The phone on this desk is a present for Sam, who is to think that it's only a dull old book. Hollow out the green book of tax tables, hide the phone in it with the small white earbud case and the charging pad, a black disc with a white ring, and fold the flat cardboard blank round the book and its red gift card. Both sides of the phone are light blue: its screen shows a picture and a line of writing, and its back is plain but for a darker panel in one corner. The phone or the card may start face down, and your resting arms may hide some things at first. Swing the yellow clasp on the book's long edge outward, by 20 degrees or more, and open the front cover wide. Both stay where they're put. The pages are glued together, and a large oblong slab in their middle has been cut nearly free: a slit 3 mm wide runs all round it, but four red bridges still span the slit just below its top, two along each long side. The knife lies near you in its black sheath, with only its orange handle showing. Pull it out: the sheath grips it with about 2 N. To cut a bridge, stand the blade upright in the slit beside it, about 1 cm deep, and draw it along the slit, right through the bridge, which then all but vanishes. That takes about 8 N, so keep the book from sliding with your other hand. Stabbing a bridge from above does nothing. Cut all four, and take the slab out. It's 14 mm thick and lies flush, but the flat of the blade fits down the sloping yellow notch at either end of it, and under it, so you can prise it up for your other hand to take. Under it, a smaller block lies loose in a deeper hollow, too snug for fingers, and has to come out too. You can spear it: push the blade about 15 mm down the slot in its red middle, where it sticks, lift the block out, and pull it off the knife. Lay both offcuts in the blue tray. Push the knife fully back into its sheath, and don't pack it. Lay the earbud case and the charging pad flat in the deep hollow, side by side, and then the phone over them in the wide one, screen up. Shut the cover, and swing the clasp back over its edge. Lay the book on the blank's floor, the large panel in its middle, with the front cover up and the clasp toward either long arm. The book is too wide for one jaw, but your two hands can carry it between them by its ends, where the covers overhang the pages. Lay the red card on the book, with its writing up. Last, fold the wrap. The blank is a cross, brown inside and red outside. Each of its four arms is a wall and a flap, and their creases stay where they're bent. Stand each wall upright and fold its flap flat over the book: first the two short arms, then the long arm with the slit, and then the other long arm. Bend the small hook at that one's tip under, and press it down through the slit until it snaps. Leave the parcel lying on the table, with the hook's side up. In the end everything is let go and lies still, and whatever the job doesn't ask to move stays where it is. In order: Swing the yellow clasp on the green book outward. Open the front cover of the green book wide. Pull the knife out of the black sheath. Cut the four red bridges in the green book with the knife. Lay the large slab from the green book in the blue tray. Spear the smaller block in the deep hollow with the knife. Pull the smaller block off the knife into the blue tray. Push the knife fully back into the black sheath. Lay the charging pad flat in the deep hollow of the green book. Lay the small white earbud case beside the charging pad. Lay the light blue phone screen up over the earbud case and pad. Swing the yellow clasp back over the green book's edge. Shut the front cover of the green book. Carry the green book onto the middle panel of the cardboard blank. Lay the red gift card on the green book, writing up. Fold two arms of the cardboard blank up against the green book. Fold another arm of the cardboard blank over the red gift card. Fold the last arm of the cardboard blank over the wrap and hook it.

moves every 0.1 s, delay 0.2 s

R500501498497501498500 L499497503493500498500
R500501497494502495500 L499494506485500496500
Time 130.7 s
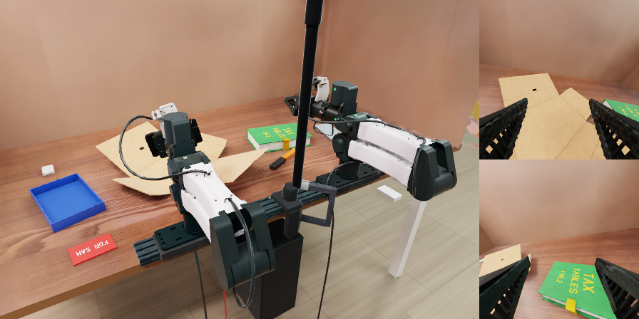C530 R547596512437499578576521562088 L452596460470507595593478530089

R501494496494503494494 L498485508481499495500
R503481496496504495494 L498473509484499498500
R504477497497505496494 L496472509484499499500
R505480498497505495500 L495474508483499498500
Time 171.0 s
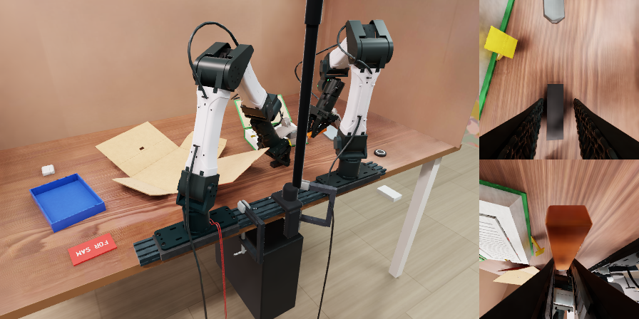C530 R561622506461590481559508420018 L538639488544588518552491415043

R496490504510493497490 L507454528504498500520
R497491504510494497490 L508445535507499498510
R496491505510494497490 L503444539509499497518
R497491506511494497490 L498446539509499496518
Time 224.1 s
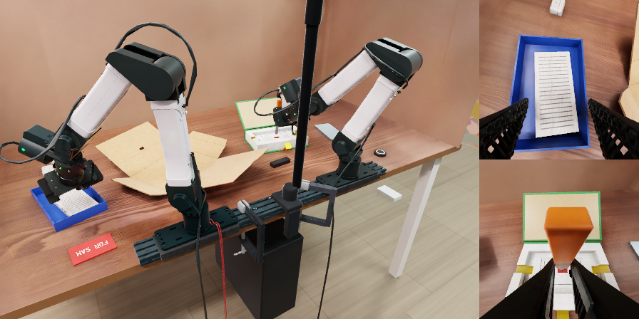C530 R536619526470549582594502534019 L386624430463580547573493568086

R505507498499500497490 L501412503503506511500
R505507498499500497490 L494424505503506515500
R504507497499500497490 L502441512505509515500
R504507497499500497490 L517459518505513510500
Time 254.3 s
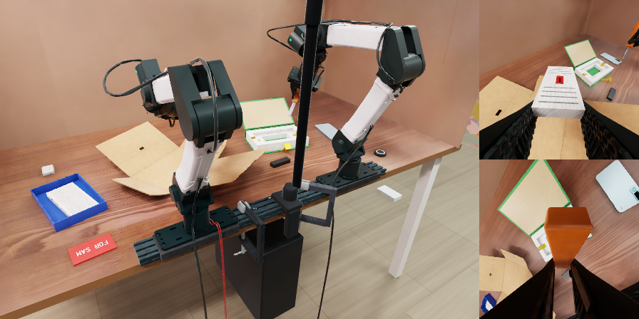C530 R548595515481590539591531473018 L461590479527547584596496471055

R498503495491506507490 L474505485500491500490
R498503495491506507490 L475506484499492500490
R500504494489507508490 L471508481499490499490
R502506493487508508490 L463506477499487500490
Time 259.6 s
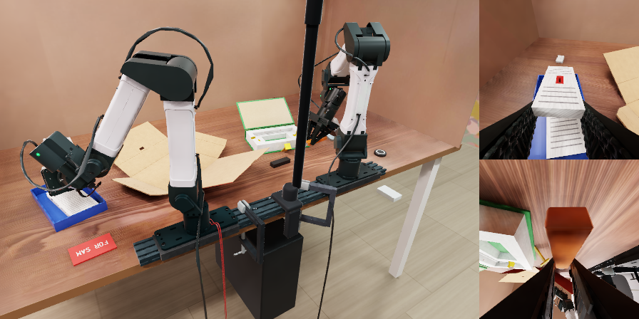C530 R561628504454586476553504415019 L385617430440546566575502566055

R496503492497501502490 L500514493500497496490
R495503491497501502490 L500514493500497495490
R495503491497501502490 L500514493500497495490
R495503491496501502490 L500514493500497496490
R496503491496501502490 L500514493500497496490
R496503492497501502490 L500514493500497495490
R495504492497501502490 L500514493500497495490
R495503492497501502490 L500514493500497496490
R496503491496501502490 L500514493500497496490
R496503491496501502490 L500514493500497495490
R495504492497501502490 L500514493500497495490
R495504492497501502490 L500514493500497496490
R496503491496501502490 L500514493500497496490
R496503491496502502490 L500527494501496495490
R496503491497501502490 L500538494501495495490
R495504491497501502490 L502542494501495493490
R495503491497501502490 L504540495501495492490
R495503491496501502490 L502533495501495494490
R496503491496501502490 L502532495501495494490
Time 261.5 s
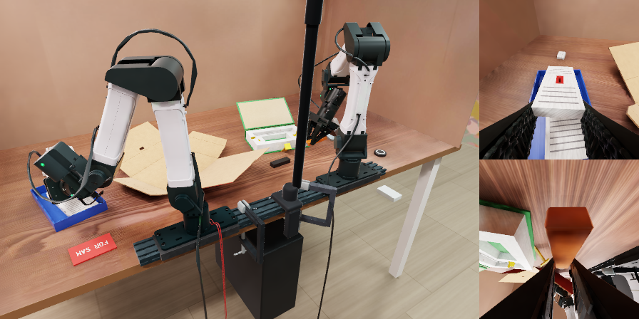C530 R561628504454586476553504415019 L384624429438545565573502568055

R496503492497501502490 L503531494501495493490
R495503492497501502490 L503525494501496494490
R495503492497501502490 L503522494500496494490
R495503491496501502490 L503521494500497494490
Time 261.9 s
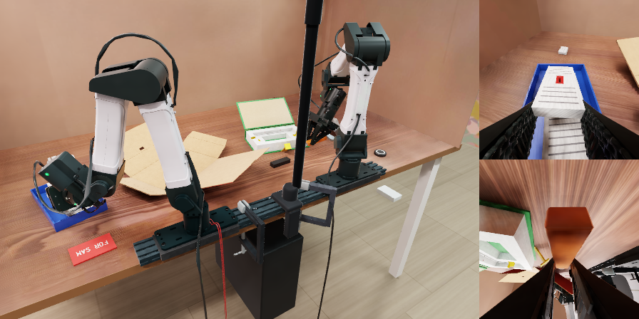C530 R561628504454586476553504415019 L384629429437545564572501570055

R496503491496501502490 L503522494500497494490
R496503492497501502490 L503523494500497495490
R496503492497501502490 L503522494500497495490
R495503492497501502490 L504521495500497495490
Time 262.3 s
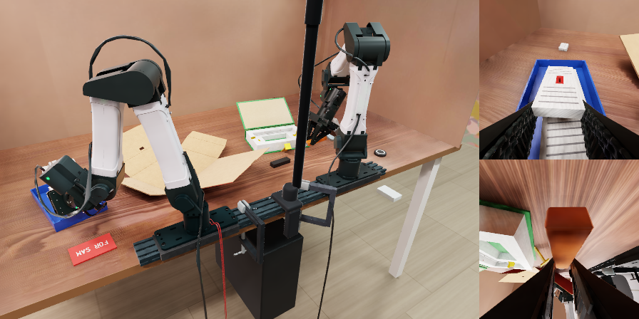C530 R561628504454586476553504415019 L384632429438545564572500570055

R495503492497501502490 L505520495500497494490
R496503492497501502490 L506520495499497493490
R496503491496502502490 L506519494499497493490
R496503491497501502490 L506519494499497493490
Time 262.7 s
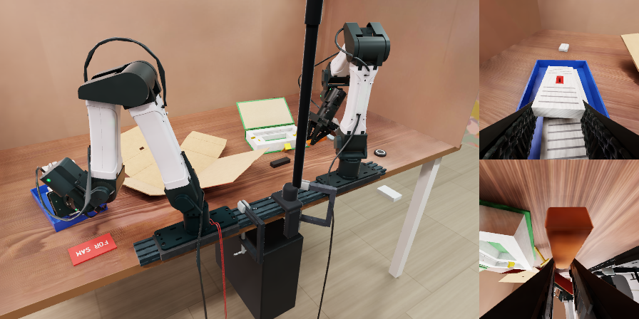C530 R561628504454586476553504415019 L383632429437544564572500570055

R495503492497501502490 L506519494499497494490
R495503491497501502490 L506519494499497494490
R495503491496501502490 L506519494499497493490
R496503491496501502490 L506519494499497493490
R496503492497501502490 L506519494499497493490
R495503492497501502490 L506519494499497493490
R495503492497501502490 L506519495499497493490
R495503492497501502490 L506519495499497493490
R496503492497501502490 L506519494499497493490
R496503491497501502490 L506519493499497494490
R496503491496501502490 L506519494499497494490
R495503491496501502490 L506519495499497493490
R495503492497501502490 L506519495499497493490
R495503492497501502490 L506519494499497493490
R496503492497502502490 L506519493499497493490
R496503492497502502490 L506519494499497494490
R495503491496501502490 L506519494499497494490
R495503491496501502490 L506519494499497493490
R495503491497501502490 L506519494499497493490
R496503492497501502490 L506519495499497493490
R496503491496501502490 L506519495499497493490
R496503491496501502490 L506519494499497493514
R495503492497501502490 L506519494499497494510
R495503492497501502490 L505519494499497494508
R495503492497501502490 L505518494499497494500
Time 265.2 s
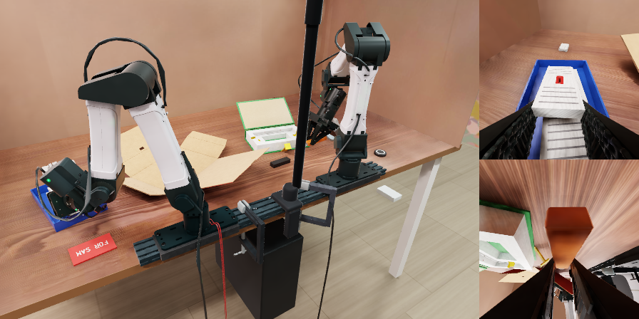C530 R561628504454586476553504415019 L383632429438544564572500570065

R496503492497502502490 L505517494499497494500
R496503492497502502490 L504517494499497495500
R496502493497501502490 L506505492499497495500
R496502494497501502490 L508493490499497495500
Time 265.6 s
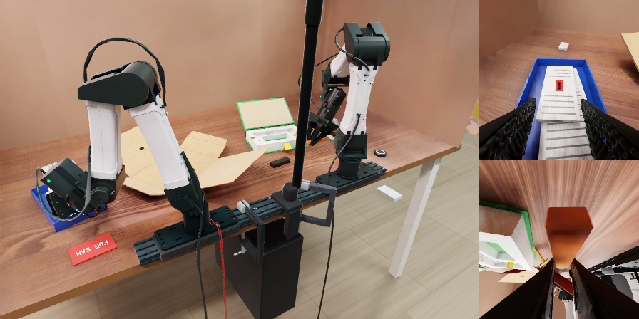C530 R560629503454585475553503415019 L384633429438545564572499570064

R496502494497501502490 L508473488499497498505
R497502494498501502490 L505457486499497502505
R497502494498501502490 L504447487499498503513
R497502494497501502490 L501439487499499503510
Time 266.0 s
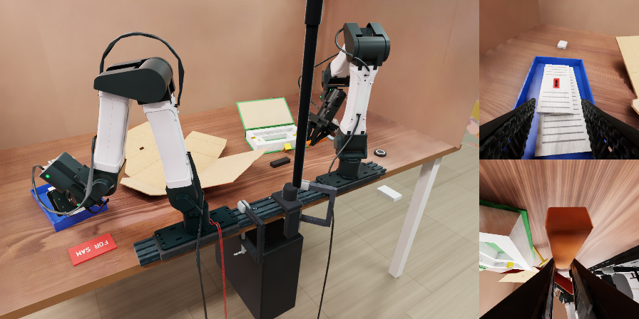C530 R560629503454585475552503415019 L388626427440549563570494571068

R496502494497501502490 L497435492499501505515
R496502495 L496435497499502506511
R496502495 L499457513498506504500
R497502495 L499475527498510502500
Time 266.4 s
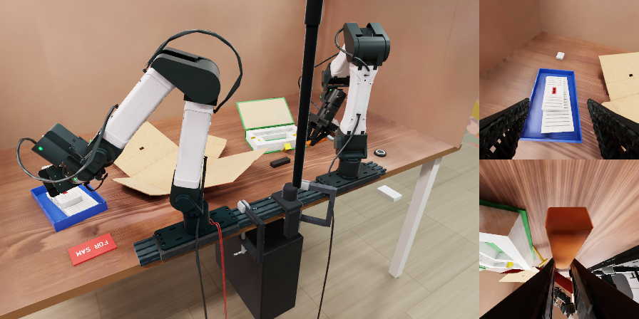C530 R560629503454585475552503415019 L391607426441550564571493570088

R497502495 L500490532497511499500
R497502495 L502498534496511498493
R497502495 L502503535496511497493
R496502495 L503508538495511496500
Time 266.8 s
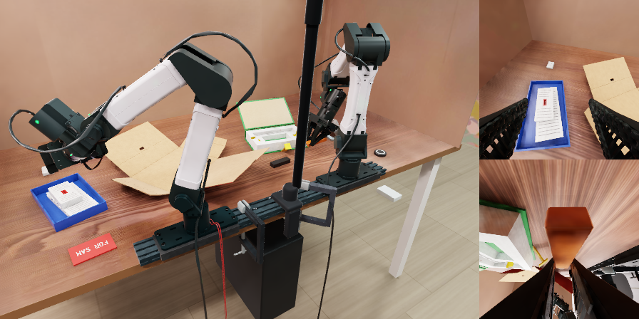C530 R560629503454585475552503415019 L393600436449550570579495561085

R497502495 L500508527495507497500
R498501496 L502507526495507497500
R499501497 L504507529495508497500
R499501498 L507508536495510497500
